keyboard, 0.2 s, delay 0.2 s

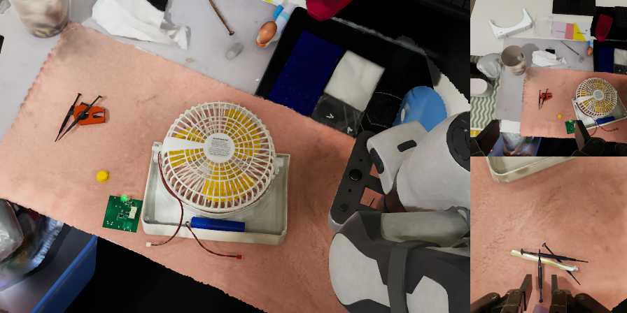R 233 839 189, 0 100 0, 38 0 93, 26. L -225 472 281, 16 89 42, 95 -2 -32, 88. Camera 867, 4 94 34, 100 -4 0

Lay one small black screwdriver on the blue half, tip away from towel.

R> f5
